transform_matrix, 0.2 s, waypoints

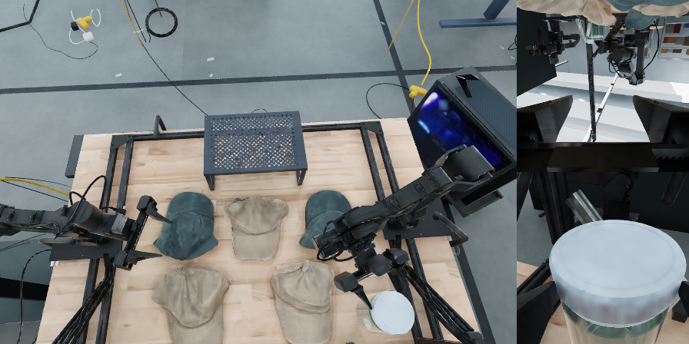R -227 -317 144, -89 -34 -31, -36 93 0, 80. L -59 224 183, -28 -96 -1, 96 -28 1, 80. Camera -257 -8 940, 44 -2 -90, -6 -100 0
right matrix: -0.292 -0.359 -0.886 -0.227 -0.108 0.933 -0.342 -0.317 0.950 -0.004 -0.311 0.144; gripper: 0.080
left matrix: 0.012 0.961 -0.278 -0.059 0.011 -0.278 -0.961 0.224 -1.000 0.009 -0.014 0.183; gripper: 0.080

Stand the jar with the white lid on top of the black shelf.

right matrix: -0.292 -0.360 -0.886 -0.227 -0.108 0.933 -0.343 -0.317 0.950 -0.004 -0.311 0.144; gripper: 0.069
